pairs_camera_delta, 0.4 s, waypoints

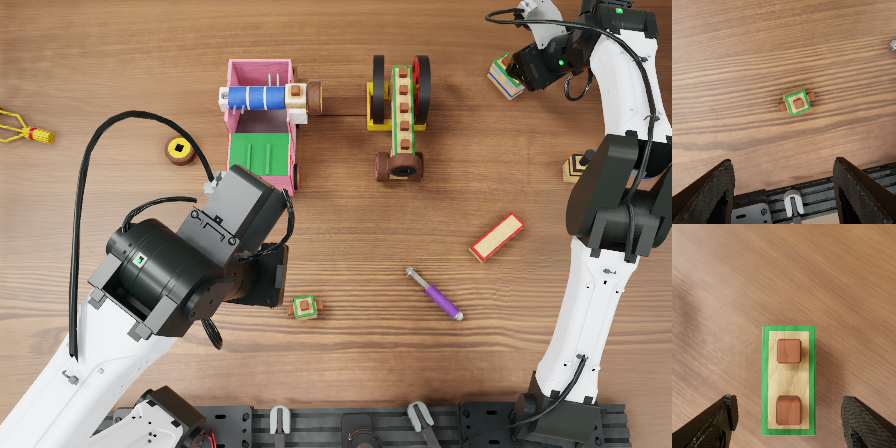R 316 -269 958, -28 -12 95, 82 -54 18, 53. L -93 54 677, 15 6 99, 98 10 -15, 50. Camera 905, -1 -32 -95

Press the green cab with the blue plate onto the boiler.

R: position x=-11 y=-5 z=+35 rotation rx=+0.1 ry=+0.3 rz=+0.0 grip=+1 | L: position x=+0 y=+0 z=+0 rotation rx=+0.1 ry=+0.0 rz=+0.0 grip=+1
